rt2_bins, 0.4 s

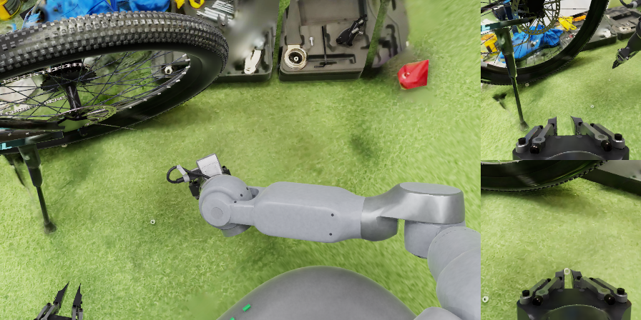R 493 -129 72, 45 -10 -89, -20 -98 0, 10. L 422 219 228, 60 -50 -62, -71 -69 -14, 20. Camera 159 18 1390, 23 -17 -96, -60 -80 0

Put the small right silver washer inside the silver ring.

0 148 54 157 127 123 115 239 128 128 128 128 128 128 197
